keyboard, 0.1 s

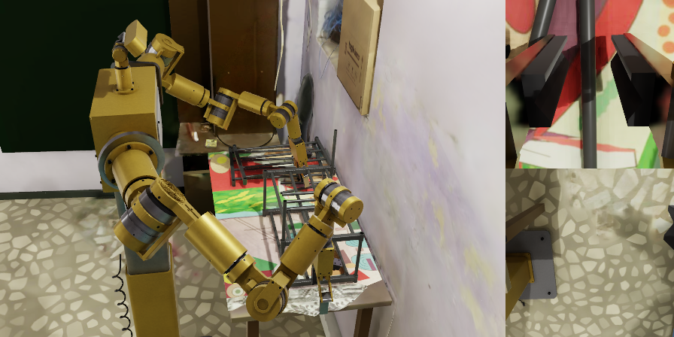R 181 1158 1060, 2 100 2, 11 2 -99, 91. L 219 1383 1924, 21 98 7, 32 0 -95, 27. Camera 1426, 0 56 83, 100 0 0

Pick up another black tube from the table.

L> d3 f7 s1
